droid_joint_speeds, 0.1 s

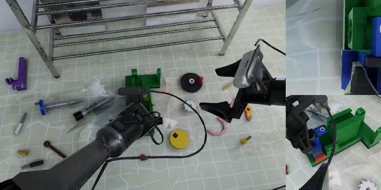R joints 0 78 -54 64 49 -90, 334 -149 216, 49 65 -58, 81 -59 3, 100. L joints -43 109 -74 20 44 -54, 335 47 55, 34 -1 -94, -8 -100 -2, 32. Camera 92 59 676, 47 -7 -88, -14 -99 0

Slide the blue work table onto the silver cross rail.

[0.00, 0.00, 0.00, 0.00, 0.00, 0.00, 0.00, -0.07, 0.07, -0.12, 0.01, 0.06, -0.06, 0.70]
